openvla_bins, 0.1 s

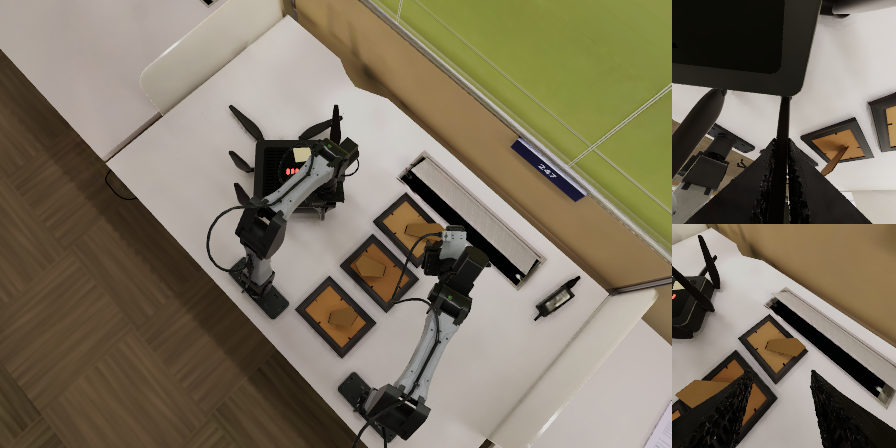R 267 55 1200, 1 -51 86, 100 5 2, 61. L -37 -43 1317, -9 50 86, 99 -3 12, 14. Camera 1384, 0 -26 -97

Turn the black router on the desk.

128 128 128 128 128 128 163 131 127 128 126 127 125 0
